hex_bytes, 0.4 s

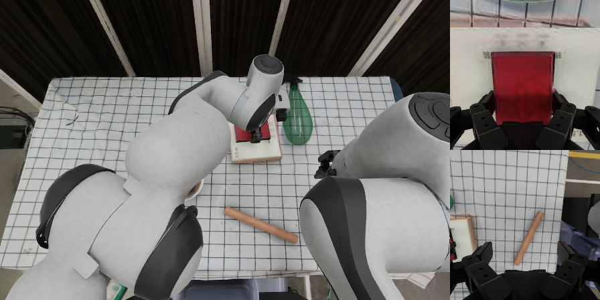R 215 535 111, 1 100 -3, 4 -3 -100, 85. L 102 789 396, -1 100 -2, 10 -2 -100, 69. Camera 838, 1 93 38, 100 -1 0

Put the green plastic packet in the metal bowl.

8008008008008008000048057FB80580C8057FE005
